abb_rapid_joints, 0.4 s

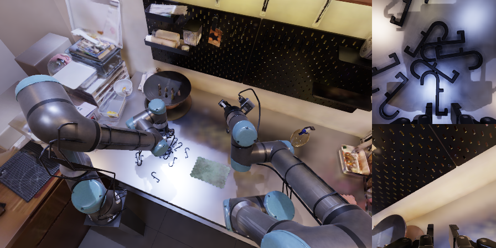R joints 99 -112 146 -180 -95 -134, 421 -183 295, 84 5 -55, -32 -76 -56, 23. L joints 42 -78 132 -143 -90 -59, 380 138 15, 1 1 -100, -19 98 0, 27. Camera -192 -24 1038, 56 3 -83, 6 -100 0
T_ROB_R: MoveAbsJ [99.5,-112.2,145.7,-180.4,-95.0,-134.2], vmax, fine, tool0;
T_ROB_R: g_MoveTo 22.7;
T_ROB_L: MoveAbsJ [41.7,-78.2,131.5,-143.4,-89.7,-59.3], vmax, fine, tool0;
T_ROB_L: g_MoveTo 26.6;

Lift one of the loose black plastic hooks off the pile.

T_ROB_R: g_MoveTo 23.0;
T_ROB_L: MoveAbsJ [41.7,-77.7,131.7,-144.0,-89.8,-59.4], vmax, fine, tool0;
T_ROB_L: g_MoveTo 25.8;
